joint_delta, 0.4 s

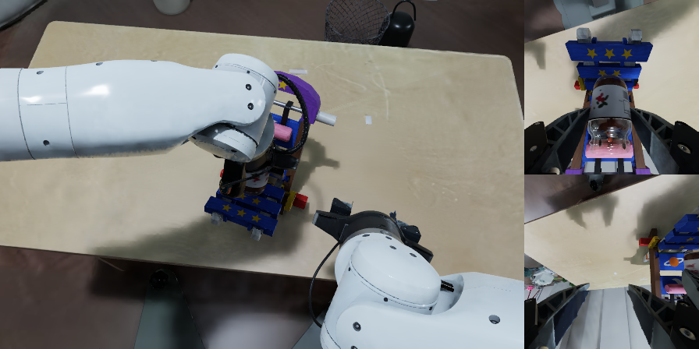R joints 35 -35 -49 -141 -39 16 68, 385 -190 213, 62 -13 -77, 20 98 0, 57. L joints -9 -70 18 -89 16 -27 -65, 462 -4 156, 22 -4 -98, 18 98 0, 55. Camera 181 -62 745, 41 7 -91, 17 -99 0

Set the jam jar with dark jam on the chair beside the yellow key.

R500500500500500500500501 L526474509546525489523459
